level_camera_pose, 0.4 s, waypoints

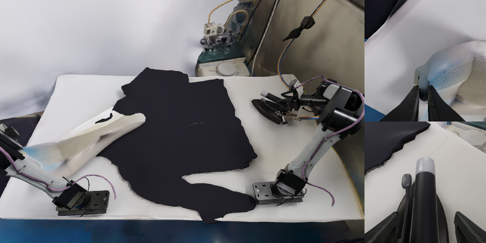R 508 761 610, -66 55 51, 63 3 78, 58. L -683 745 325, 3 100 0, 65 -2 76, 9. Camera 869, 0 85 53, 100 -1 0
R627690402434555551563503578058 L329686331503600500565498576009

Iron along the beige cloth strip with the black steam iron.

R631673399438561549563502578058 L318690321501600500534500594000
